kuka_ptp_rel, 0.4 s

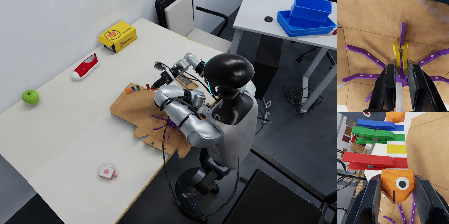R joints -64 -26 -1 30 71 79 16, 367 -10 149, 29 90 -32, 39 -42 -82, 34. L joints -115 16 -98 -35 -28 62 -46, 161 -17 65, 12 6 -99, -43 90 0, 12. Camera -145 516 958, 37 -46 -81, -78 -63 0

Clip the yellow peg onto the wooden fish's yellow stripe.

R: GRIP(19.6)
L: PTP_REL {A1 -5.61, A2 10.71, A3 9.93, A4 -4.66, A5 -2.90, A6 -4.87, A7 -4.72}
L: GRIP(0.0)
